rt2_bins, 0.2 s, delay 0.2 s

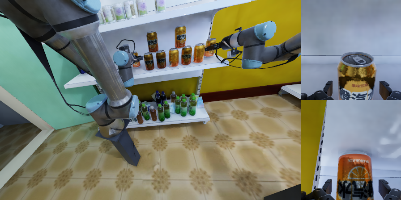R 636 -59 771, 73 59 -34, -62 78 0, 85. L 463 481 780, 91 28 -31, 29 -96 0, 85. Camera -261 41 997, 70 37 -61, 34 -92 -17

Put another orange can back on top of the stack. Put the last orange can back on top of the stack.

0 129 129 128 128 128 128 9 129 129 128 128 128 128 10
